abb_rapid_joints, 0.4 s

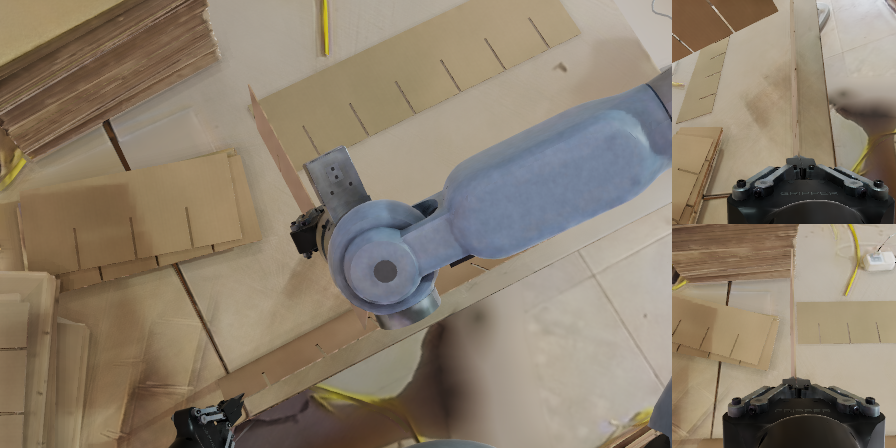R joints 49 51 -82 127 156 3 74, 434 -89 286, 47 -1 -88, -1 -100 0, 2. L joints 12 -17 68 -125 -10 14 5, 312 86 107, 36 -60 -71, -89 0 -45, 2. Camera 122 49 1292, 27 -14 -95, -47 -88 0
T_ROB_R: MoveAbsJ [49.1,50.8,-81.9,126.9,155.9,3.4,73.6], vmax, fine, tool0;
T_ROB_R: g_MoveTo 1.6;
T_ROB_L: MoveAbsJ [11.8,-16.6,67.5,-124.7,-10.3,14.5,5.4], vmax, fine, tool0;
T_ROB_L: g_MoveTo 1.6;

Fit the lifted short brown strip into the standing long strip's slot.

T_ROB_R: MoveAbsJ [49.1,51.0,-81.9,127.1,156.0,3.7,73.6], vmax, fine, tool0;
T_ROB_R: g_MoveTo 0.0;
T_ROB_L: MoveAbsJ [4.7,-23.4,59.4,-118.6,-26.6,21.1,25.9], vmax, fine, tool0;
T_ROB_L: g_MoveTo 0.0;
